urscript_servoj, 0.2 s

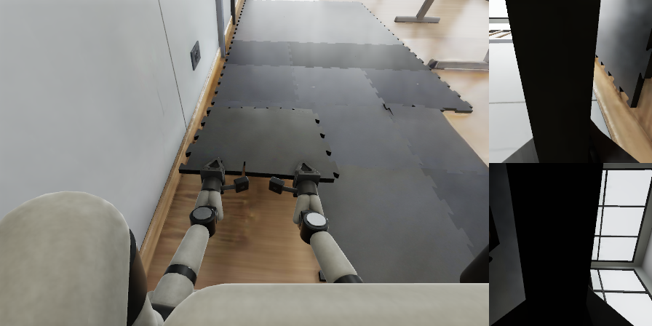R joints 15 -1 -11 -88 -94 13 13, 602 -127 189, 100 -6 -5, 5 0 100, 19. L joints 8 7 -9 -84 -86 5 14, 617 152 189, 100 -6 -5, -5 1 -100, 18. Torso joints 14. Base. Camera 64 60 753, 70 0 -71, 0 -100 0
servoj([0.2557, -0.0107, -0.1857, -1.5276, -1.6399, 0.2212, 0.2212]) # right
rq_move(201) # right
servoj([0.1457, 0.1262, -0.1635, -1.4593, -1.5026, 0.0786, 0.2458]) # left
rq_move(205) # left
set_torso([0.014])
set_base([0.000, 0.000, 0.0000])

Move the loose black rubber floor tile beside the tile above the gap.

rq_move(255) # right
rq_move(255) # left
set_base([0.008, 0.006, -0.0019])
